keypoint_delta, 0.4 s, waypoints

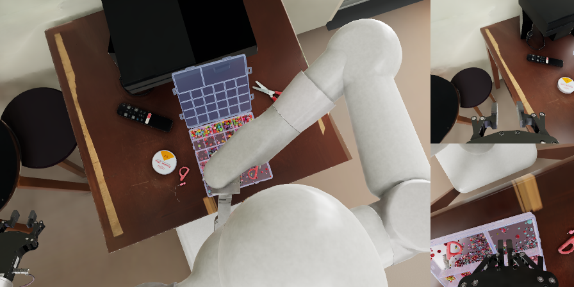R 21 1074 75, 0 100 0, -100 0 -3, 4. L -391 824 -19, 0 59 81, 100 1 -1, 28. Camera 1108, 0 99 16, 100 0 0

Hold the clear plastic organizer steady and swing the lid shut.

R499493504496500497505500497 L499500500496500500505500500
